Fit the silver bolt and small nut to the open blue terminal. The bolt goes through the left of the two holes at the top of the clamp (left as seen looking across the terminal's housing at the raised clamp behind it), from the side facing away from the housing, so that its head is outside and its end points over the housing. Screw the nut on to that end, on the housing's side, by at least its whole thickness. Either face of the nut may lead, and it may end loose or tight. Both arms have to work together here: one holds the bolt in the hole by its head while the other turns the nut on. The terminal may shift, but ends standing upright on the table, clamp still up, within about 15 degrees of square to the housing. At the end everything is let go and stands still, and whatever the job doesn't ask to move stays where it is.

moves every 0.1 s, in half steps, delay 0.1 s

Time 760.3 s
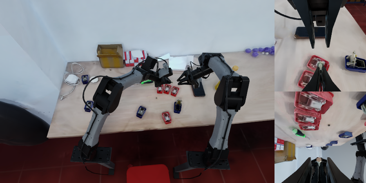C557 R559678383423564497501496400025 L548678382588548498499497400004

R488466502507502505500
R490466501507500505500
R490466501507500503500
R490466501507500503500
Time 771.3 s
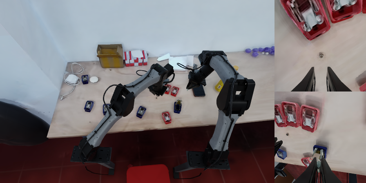C557 R574682374463592491591534477008 L528699372505600504581498442020

L500494502
L502494502
L502494502
L502494502
L502494502
L502494502
L502494502
L502494502
L502494502
L502494502
L502496502
hold
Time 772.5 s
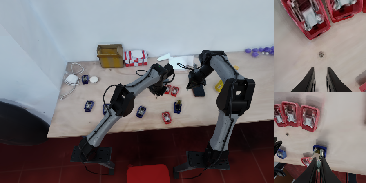C557 R574682374463593491591534477008 L528698372505600504581498442020

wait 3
L502508502
L505518503498496500500
L502528502
L502536502494496503500
L500544498493496505500
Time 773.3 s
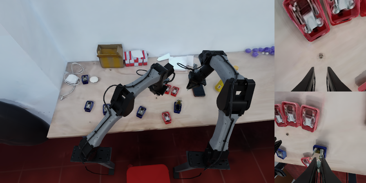C557 R574682374463593491591534477008 L529698372506600504582497443020

L500544498493496505500
L499536496495498505500
L499530496495498505500
L497530494495500505500
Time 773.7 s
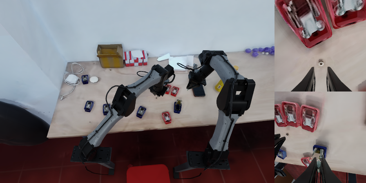C557 R574682374463593491591534477008 L530702373505600503583498444020

L497532494495500505500
L497530492495500505500
L497528492495500505500
L497524494
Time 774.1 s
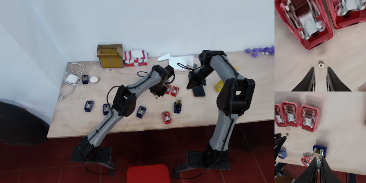C557 R574682374463593491591534477008 L529703373505600503583498444020

L497522494
L497520494
L497520494
L497518494
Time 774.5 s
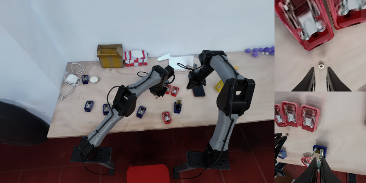C557 R574682374463593491591534477008 L529704373504600502583498444020

L499514494
L500504498
L502496500
L502496500
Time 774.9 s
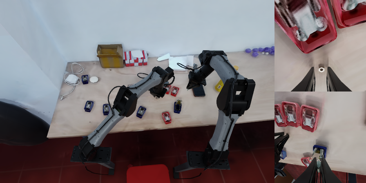C557 R574682374463593491591534477008 L529707372503600501583498444020

L502496500
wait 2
L502500500
hold
L500502500
L502504500
L500506498
L498508498
L497510496
L497510496
L497510496
L498510498
L498510498
L497510496
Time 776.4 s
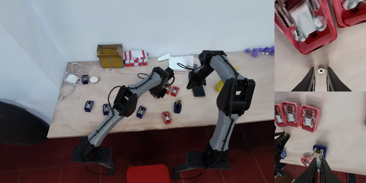C557 R574682374463593491591534477008 L529707372502600501583498444020

L498510498
L495510497
L498508498
L500500500
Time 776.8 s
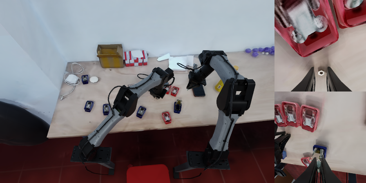C557 R574682374463593491591534477008 L529708372502600501583498444020

hold
hold
L500504500
L498506498
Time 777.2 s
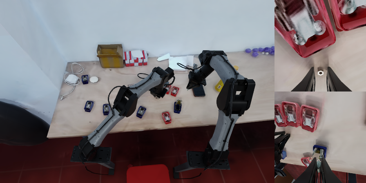C557 R574682374463593491591534477008 L530708373503600502583498444020

L498506498
L500506498
L500506498
L500504498500500500480
L500502500500500500480
L496502499500500500494
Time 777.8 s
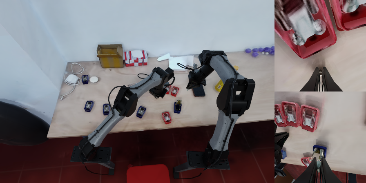C557 R574682374463592491591534477008 L530708373503600501583498444007

L498502498500500500494
L495502497498500502494
L495502497
hold
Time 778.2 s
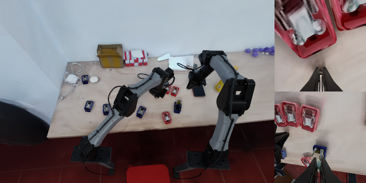C557 R574682374463592491591534477008 L530708373503600501583498444007

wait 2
L503474504507500493494
L507446507514500486494
L502418502521500479494
L504388501528500474494
L506384501527500474494
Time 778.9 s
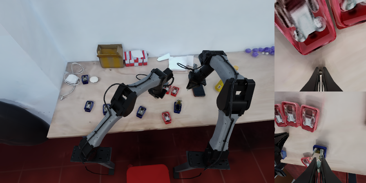C557 R574682374463592491591534477008 L529707372508600506583497444007

L522398509537502478494
L532428511544502483494
L538456509547500491494
L539464506550498495494
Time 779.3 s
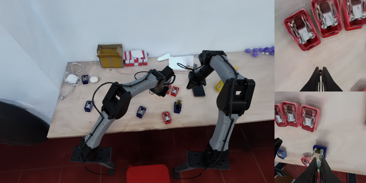C557 R574682374463592491591534477008 L535697373521595523581497442007

L542458512553494492494
L540448514555490492494
L538440511555486490494
L537436507557484488494
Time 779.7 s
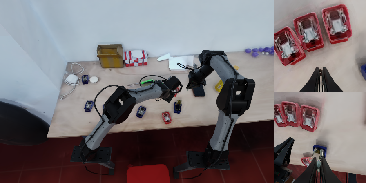C557 R574682374463592491591534477008 L545699372525586544580507441007

R494504499 L532432499555482486494
R486508500 L527428494554482484494
R475514498 L523424489554478480494
R465520497500498500492 L516420484551476478494
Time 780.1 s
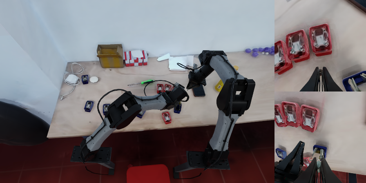C557 R574682374463593492591534477008 L554698369530570565583515447007

R458526492 L508418475549474477494
R459528484 L501416467547472473494
R461528483494500499492 L492418461544472471494
R463528483 L485422456542470470494
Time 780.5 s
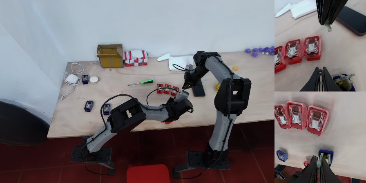C557 R568684375463593492591535479008 L560694363532548582589515456007

R467530483496500499492 L477428451538470468494
R474532477 L471436456532470469494
R483526478 L467448470525472476494
R489520481 L470470490516478484494
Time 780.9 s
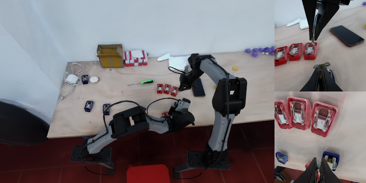C557 R563688374463593491592534479008 L561688353531528591594507466007

R493514483 L473488506510482488494
R495512482 L477504509507486493494
R496510484 L481514509506488497494
R496504486 L483520507504490501494
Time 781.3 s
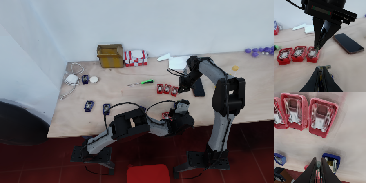C557 R562691373464593490592534478008 L559686353527521594596501472007

R496502486 L485518508502492502494
R496502486 L485514508502494500494
R496502486 L487512510504494497494
R496502486 L487514510504494499494
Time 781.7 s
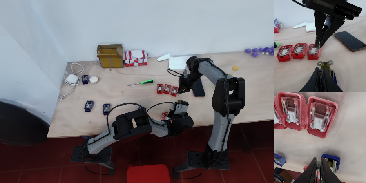C557 R562692372464593490592534478008 L559689353526521594596501473007

R494498487 L487512508502494502494
R494496489 L487506508503494504494
R494494489 L487498508
R497494490 L487498508
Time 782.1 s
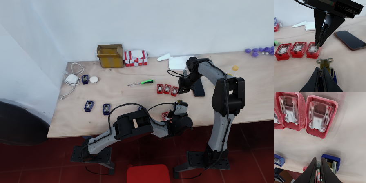C557 R562693372464593489592533478008 L559691353526520594596501473007

R497494490 L489498506
R497490492 L489498506
R497488496 L489498506
R500488500 L491500505
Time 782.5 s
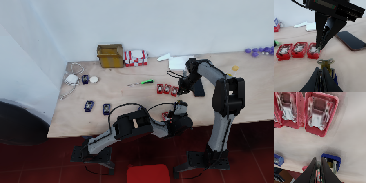C557 R562693371464593489592533478008 L559691353525520595597501475007

R500494502 L494502503
L496500503
L499500504
hold
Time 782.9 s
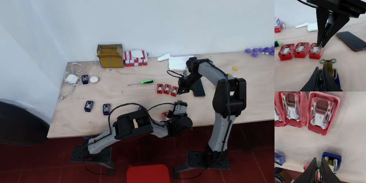C557 R562692371464593490592534479008 L558691353524519595597502476007

hold
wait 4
R501504496500498500492 L502500498497500490494
R501504490 L504502497495496482494
R502506484500496500492 L505502495494494475494
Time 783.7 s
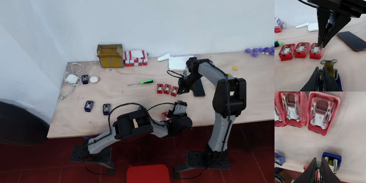C557 R562692371464593490592534479008 L558691354523519595597501476007

R501500482 L507502493493492469494
R500494486 L509498493494492471494
R498492488504494501492 L511492492494492471494
R498494488504494501492 L515488492495492468494
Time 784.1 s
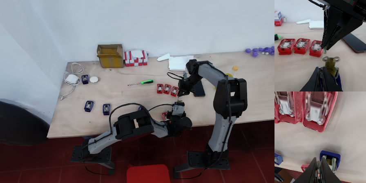C557 R562694368464593489592533478008 L557693354522520596598491480007

R499496490502494500492 L515486494488486433494
R499494492502494500492 L513486494482482402494
R499494494502494502492 L513486494476478376494
R501494496502494502492 L513486494474476362494
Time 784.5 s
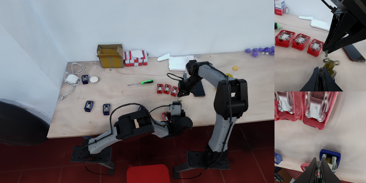C557 R562694367464593489592533479008 L557693354520520596591461488007

R501494496504494499492 L513486494471474357494
R501494496504494499492 L513486492470474353494
R499494496 L513484492472474350494
R500494500 L513484494472474350494
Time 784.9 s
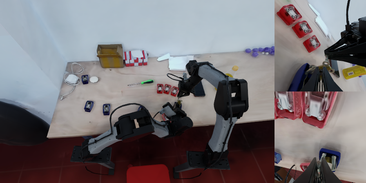C557 R562694366464593489592533480008 L557693354520519596549413507007

L513484492480482390494
L513484492488488429494
L513484492494494460494
L513484492497498478494
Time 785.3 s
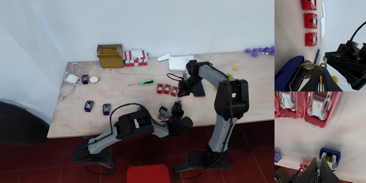C557 R562693366464593489592534482008 L556693354520519596501402519007

L513484492500500486494
L513484492501500490494
L513486494501500494494
L511488494
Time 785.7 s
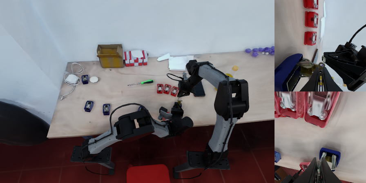C557 R562693366464593489592534482008 L557692354520518596494402520007

L505496495
hold
hold
hold
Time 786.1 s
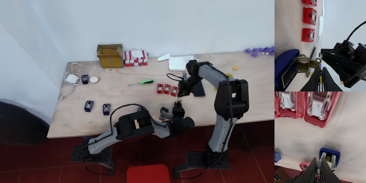C557 R562693366464593489593534482008 L558690353521518596493402519007

hold
R500500498502502500492
R500500498504502499492
R499502496508504499492
R499502496510506499492
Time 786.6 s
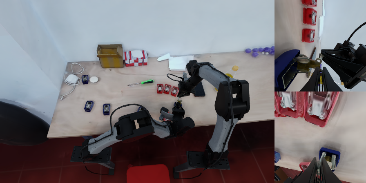C557 R562693366464593491593534483008 L558690353521518596493402519007

R501502492508506499492
R501502494506506497492
R501504496504506497492
R500504498
